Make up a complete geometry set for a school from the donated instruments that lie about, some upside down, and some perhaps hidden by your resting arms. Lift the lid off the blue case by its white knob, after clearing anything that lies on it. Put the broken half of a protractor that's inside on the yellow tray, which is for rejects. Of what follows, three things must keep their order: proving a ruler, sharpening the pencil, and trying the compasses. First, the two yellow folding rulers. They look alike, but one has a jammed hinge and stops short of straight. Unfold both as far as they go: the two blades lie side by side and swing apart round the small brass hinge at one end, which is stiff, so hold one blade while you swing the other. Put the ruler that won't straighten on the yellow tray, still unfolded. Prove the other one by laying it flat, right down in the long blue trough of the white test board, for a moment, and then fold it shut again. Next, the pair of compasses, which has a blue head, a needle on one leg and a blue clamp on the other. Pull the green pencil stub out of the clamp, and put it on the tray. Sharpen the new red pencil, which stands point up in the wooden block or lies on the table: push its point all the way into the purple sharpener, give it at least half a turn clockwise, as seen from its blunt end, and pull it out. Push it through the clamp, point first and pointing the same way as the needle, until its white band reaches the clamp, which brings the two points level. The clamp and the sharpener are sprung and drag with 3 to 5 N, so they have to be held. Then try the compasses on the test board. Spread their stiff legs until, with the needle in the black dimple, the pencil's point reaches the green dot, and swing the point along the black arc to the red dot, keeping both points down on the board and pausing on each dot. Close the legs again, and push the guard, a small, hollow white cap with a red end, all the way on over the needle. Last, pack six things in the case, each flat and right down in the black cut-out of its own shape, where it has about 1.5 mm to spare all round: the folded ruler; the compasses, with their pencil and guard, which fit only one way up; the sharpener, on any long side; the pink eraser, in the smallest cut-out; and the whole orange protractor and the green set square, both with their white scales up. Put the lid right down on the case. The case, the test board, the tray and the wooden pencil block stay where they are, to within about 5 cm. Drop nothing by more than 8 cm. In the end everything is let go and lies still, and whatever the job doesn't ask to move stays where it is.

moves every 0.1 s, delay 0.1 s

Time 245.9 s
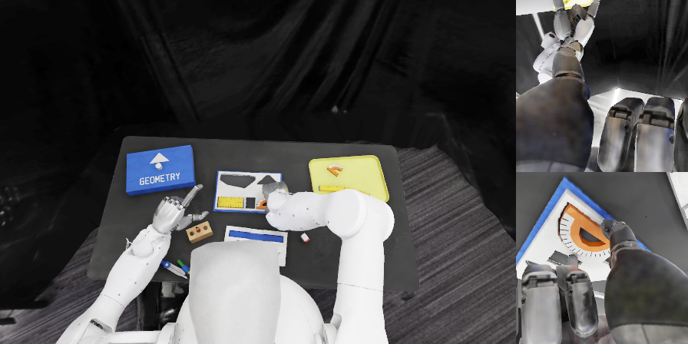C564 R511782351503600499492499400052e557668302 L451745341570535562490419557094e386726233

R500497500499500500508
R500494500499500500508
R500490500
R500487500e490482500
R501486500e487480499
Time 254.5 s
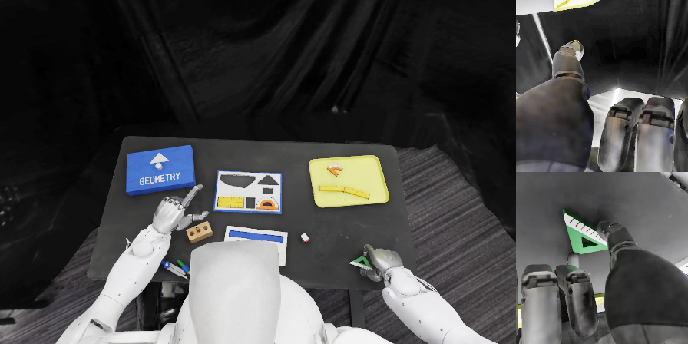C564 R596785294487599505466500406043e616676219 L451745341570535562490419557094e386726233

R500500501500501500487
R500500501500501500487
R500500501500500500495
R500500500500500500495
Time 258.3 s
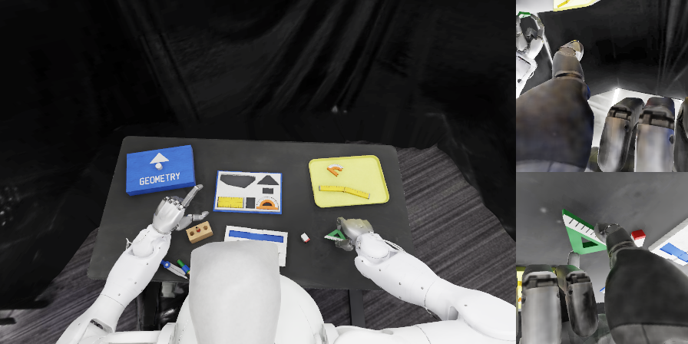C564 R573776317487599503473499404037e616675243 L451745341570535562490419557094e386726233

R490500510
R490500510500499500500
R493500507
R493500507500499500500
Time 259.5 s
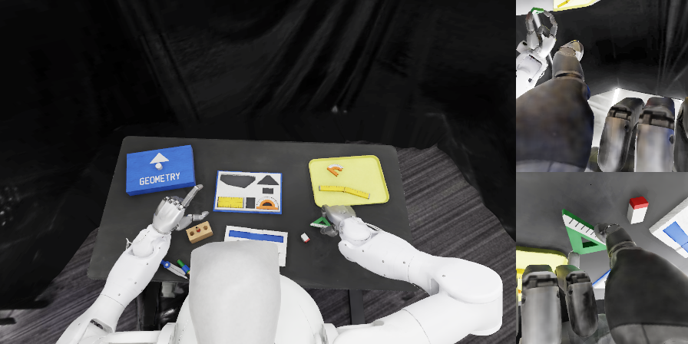C564 R561775329486599503477500403036e611675260 L451745341570535562490419557094e386726233

R491500509
R490500510500499500500
R490500510
R491501509499499500500
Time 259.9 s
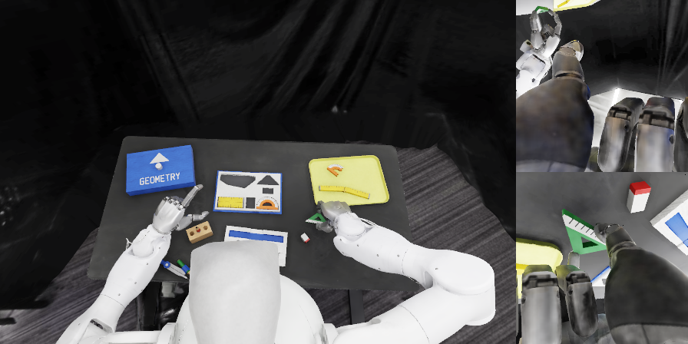C564 R557775333486599503479500402036e609675264 L451745341570535562490419557094e386726233

R491501509
R490500509500499500500
R493500507
R493500507500499500500
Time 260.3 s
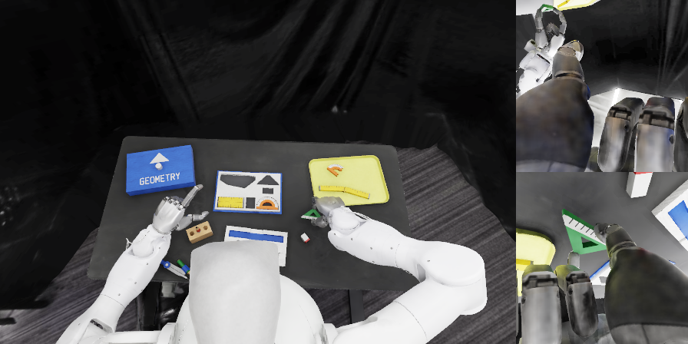C564 R553775337486599503480500402036e606676269 L451745341570535562490419557094e386726233

R491500509
R490500509500499500500
R490501509
R490501510500499500500
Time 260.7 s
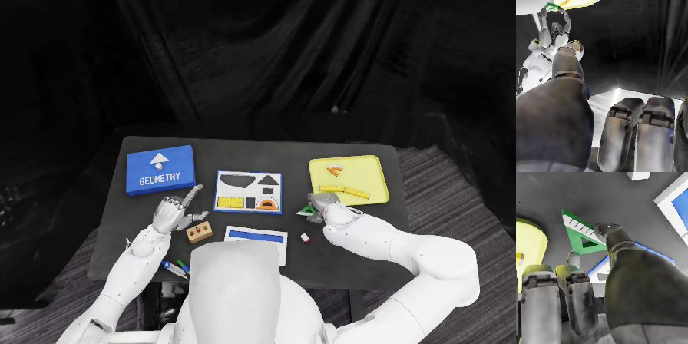C564 R549775340486599503481500402036e604676273 L451745341570535562490419557094e386726233

R490500510
R490500509500498500500
R493500507
R493500507
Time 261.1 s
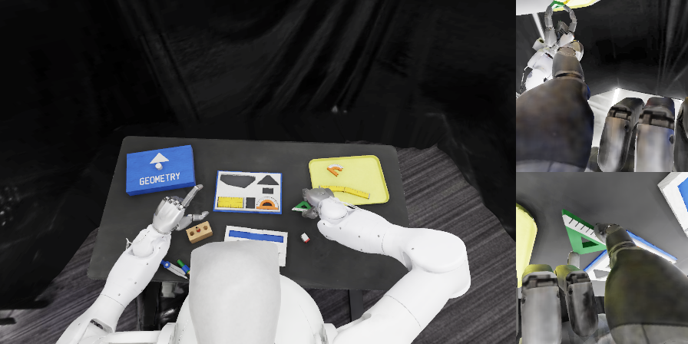C564 R545775345487599503483500401036e600677277 L451745341570535562490419557094e386726233

R491501508
R490501509499499500500
R490500509e489497512
R490500509500499500500e489496512
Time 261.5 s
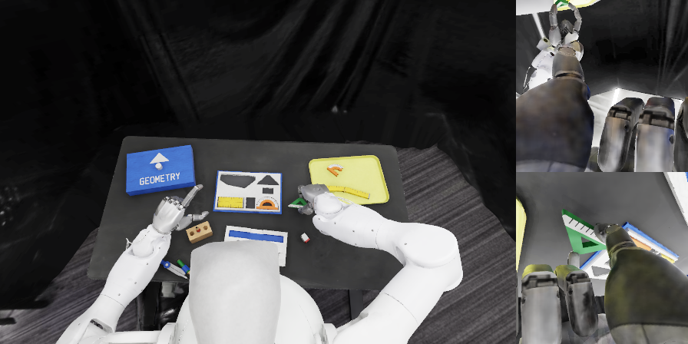C564 R541775348487599502484499401036e597677281 L451745341570535562490419557094e386726233

R490499511
R490500510500499501500
R492500506
R493500507500499500500
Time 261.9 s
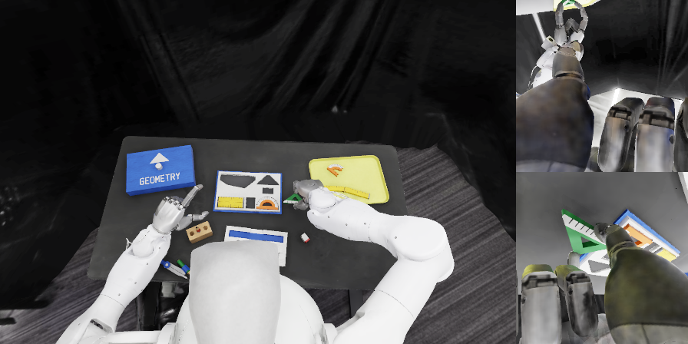C564 R537775352486599502485500401036e593677285 L451745341570535562490419557094e386726233

R491501509
R490501509500499500500
R490500509
R490500509500498500500e488497510
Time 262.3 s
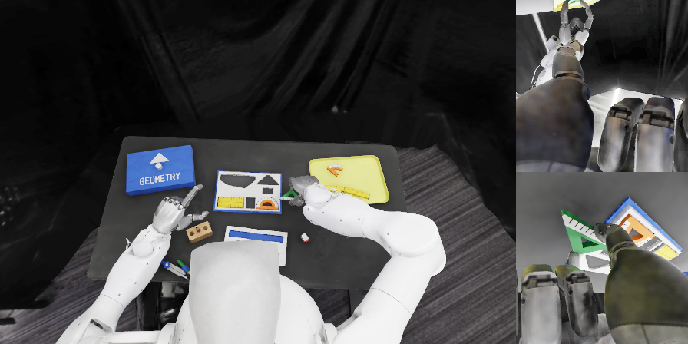C564 R534775356486599502486500401036e589677288 L451745341570535562490419557094e386726233

R490500509e487497510
R490499510
R492500507
R492501507499499500500
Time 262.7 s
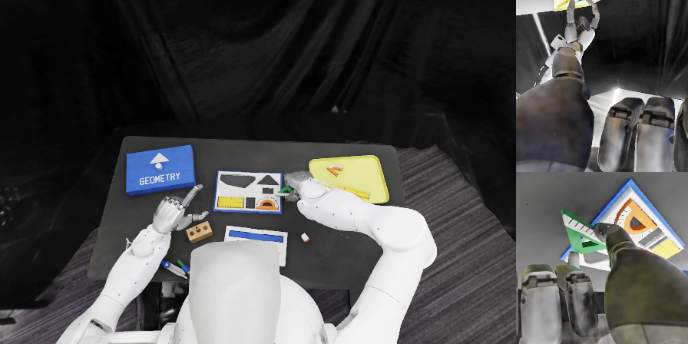C564 R529775360486599502488500401036e585677291 L451745341570535562490419557094e386726233

R491501509
R490500509500499500500
R490500509
R490500509500498501500
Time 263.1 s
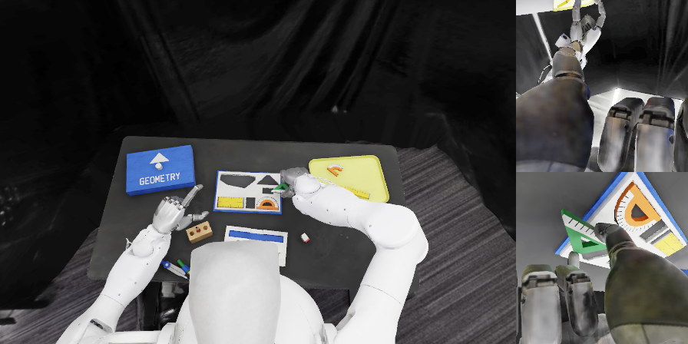C564 R526775364487599501489500401036e581678293 L451745341570535562490419557094e386726233

R490501509
R491501509e487499507
R492500507e488498506
R493499507
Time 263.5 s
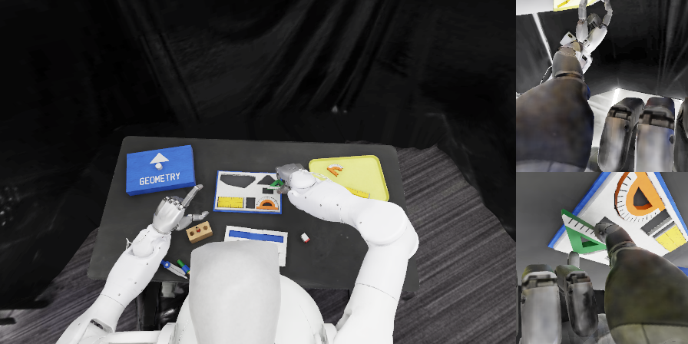C564 R522775368486599501491500400036e576679296 L451745341570535562490419557094e386726233

R493500506500499500500
R493501505
R494501505
R495500505500499500500
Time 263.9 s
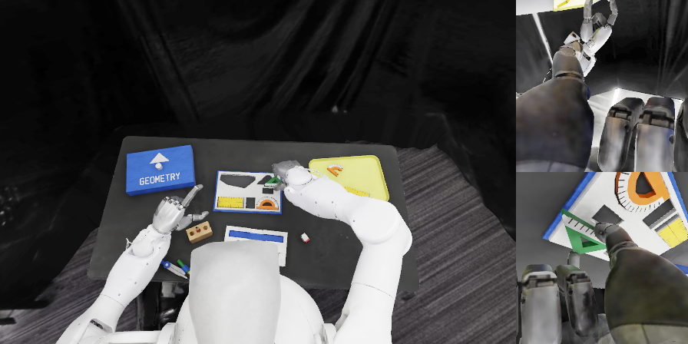C564 R519775371486599501492500400036e573680297 L451745341570535562490419557094e386726233

R495500504
R495500504
R496501503
R496501503
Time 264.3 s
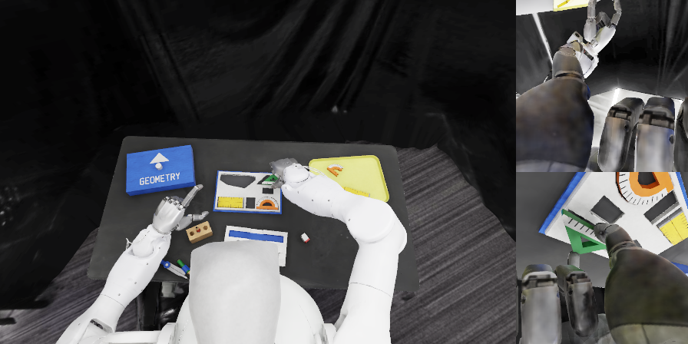C564 R517775373486599501492500400036e570680298 L451745341570535562490419557094e386726233

R497500502
R497500502
R497500502499499500500
R497501502
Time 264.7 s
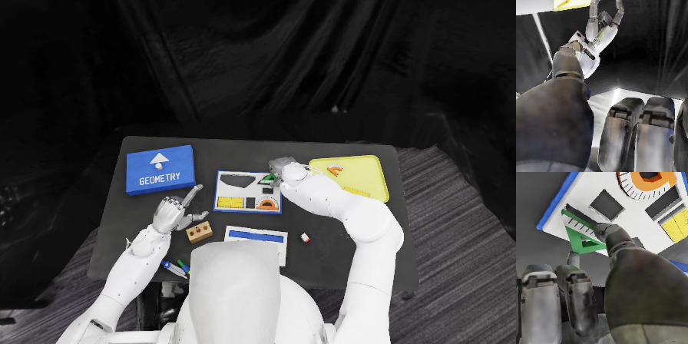C564 R516775374486599501493500400036e569681298 L451745341570535562490419557094e386726233

R497501502
R497500501
R498500502
R498501502
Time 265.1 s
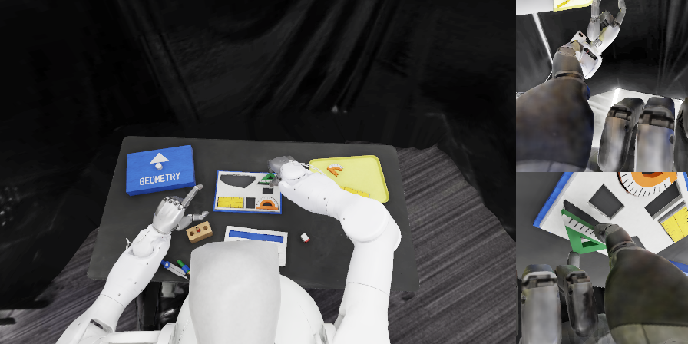C564 R515775375486599501493500400036e567681299 L451745341570535562490419557094e386726233

R497501502
R497500502
R497500502
R498500502
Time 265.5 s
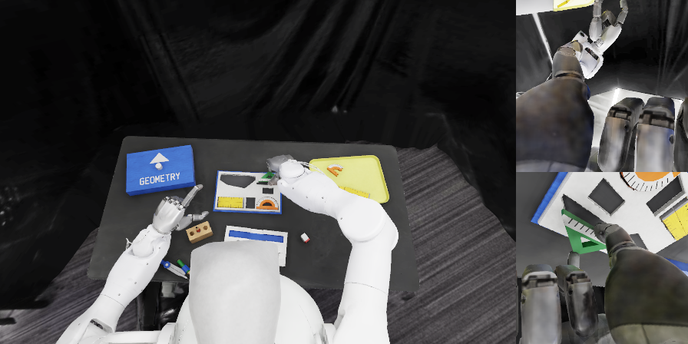C564 R514775376486599501493500400036e566682299 L451745341570535562490419557094e386726233

R498501500
hold
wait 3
R500503500
R500505500
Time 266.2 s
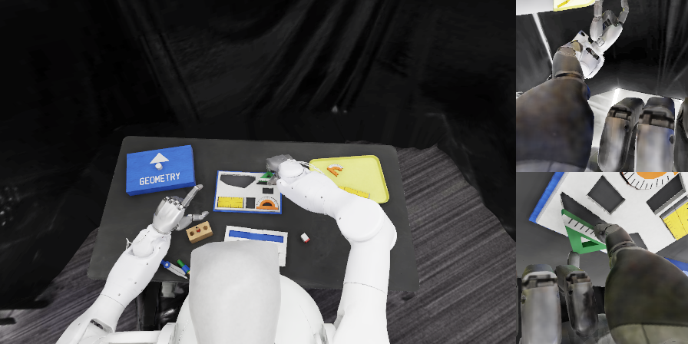C564 R513775376486599500493499400036e565682299 L451745341570535562490419557094e386726233

R499506500
R499505500
R500503499
R500503500
